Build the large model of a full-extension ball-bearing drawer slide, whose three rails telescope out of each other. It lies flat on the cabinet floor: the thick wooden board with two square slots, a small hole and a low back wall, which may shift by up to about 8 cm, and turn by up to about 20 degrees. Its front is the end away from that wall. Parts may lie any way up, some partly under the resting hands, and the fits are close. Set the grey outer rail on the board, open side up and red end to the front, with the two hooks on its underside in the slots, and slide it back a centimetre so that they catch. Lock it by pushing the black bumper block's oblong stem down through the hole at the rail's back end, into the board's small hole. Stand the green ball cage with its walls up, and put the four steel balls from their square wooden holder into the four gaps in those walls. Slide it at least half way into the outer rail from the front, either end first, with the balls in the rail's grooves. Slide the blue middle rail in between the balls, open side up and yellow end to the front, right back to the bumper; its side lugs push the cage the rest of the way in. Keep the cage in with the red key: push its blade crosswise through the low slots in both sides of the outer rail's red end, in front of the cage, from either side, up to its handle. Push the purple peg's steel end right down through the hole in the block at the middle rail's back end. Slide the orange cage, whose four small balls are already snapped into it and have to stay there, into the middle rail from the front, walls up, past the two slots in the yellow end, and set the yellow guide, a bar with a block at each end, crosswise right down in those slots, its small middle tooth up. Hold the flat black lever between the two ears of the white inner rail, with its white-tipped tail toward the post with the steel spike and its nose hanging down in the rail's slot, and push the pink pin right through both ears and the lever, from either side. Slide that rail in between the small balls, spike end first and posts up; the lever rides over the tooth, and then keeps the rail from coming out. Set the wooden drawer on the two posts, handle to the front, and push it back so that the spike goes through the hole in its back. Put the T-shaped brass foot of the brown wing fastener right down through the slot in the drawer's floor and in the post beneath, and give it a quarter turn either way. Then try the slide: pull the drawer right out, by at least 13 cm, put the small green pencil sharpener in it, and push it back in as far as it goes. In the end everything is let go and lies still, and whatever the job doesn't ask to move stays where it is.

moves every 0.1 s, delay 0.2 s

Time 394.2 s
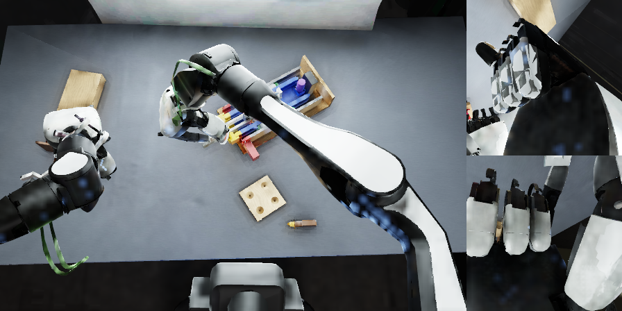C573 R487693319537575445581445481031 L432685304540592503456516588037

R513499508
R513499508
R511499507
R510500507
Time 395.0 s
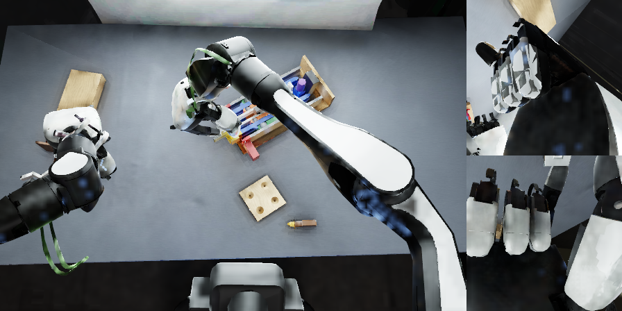C573 R493693322537574445581445480031 L432685304540592503456516588037

R507500505
R505499504
R504499503
R503499503
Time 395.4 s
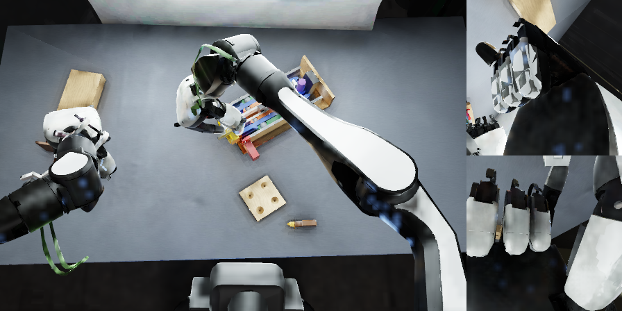C573 R495693323537574444581445480031 L432685304540592503456516588037

R503499503
R503500502
R502500502
R501500501
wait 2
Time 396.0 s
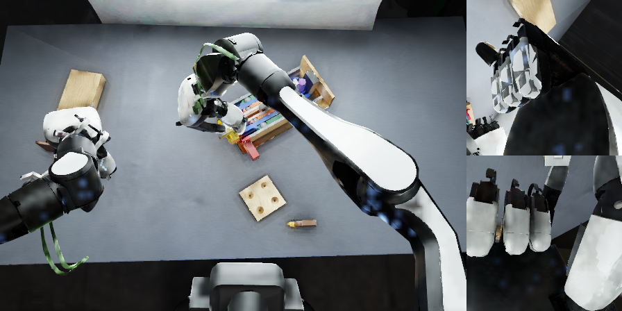C573 R496693324537574444581445480031 L432685304540592503456516588037

hold
R499498499 L493504509501493501513
R497496498 L485508519503486501513
R497492499 L480511525503483502520
R497490499 L478511525503482503517
R502480499 L479511525503482503522
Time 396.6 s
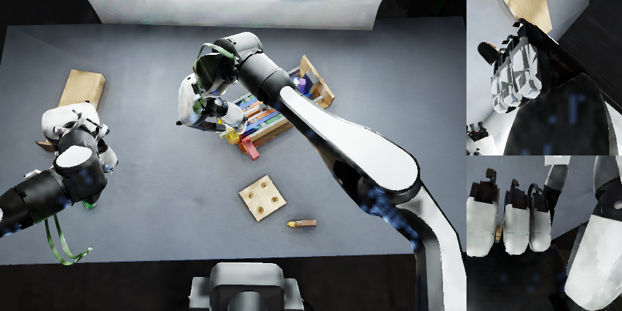C573 R496692324537575445580444479031 L430687309540591510447514584044

R506471499 L481512524503483502518
R520476501 L482511524503483502521
R532487503 L482511522502483502517
R531497501 L488508516502489501512
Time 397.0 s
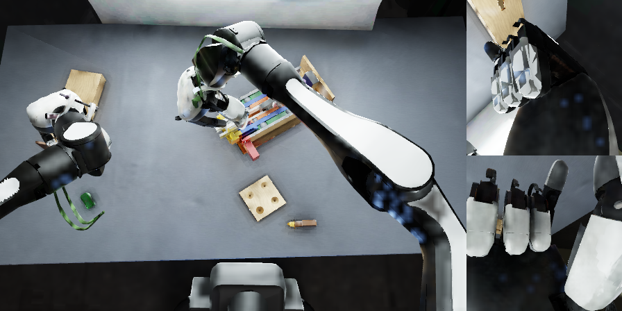C573 R497684324537575445581445479031 L422690318534591524428508569062

R531504500 L488508517502488501516
R530508498 L483510520502484502514
R520507497 L481511524503482502518
R509504498 L481512524503482502515
